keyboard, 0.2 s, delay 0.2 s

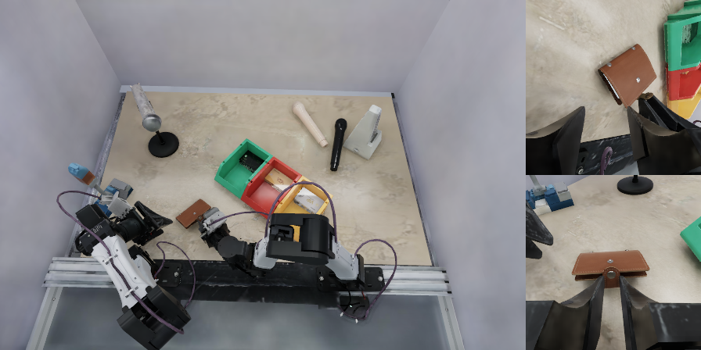R -184 891 325, -66 8 75, 75 4 66, 19. L -305 883 306, 37 69 63, 66 -67 35, 50. Camera 950, 1 88 48, 100 -1 0

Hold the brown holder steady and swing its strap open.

R> x14
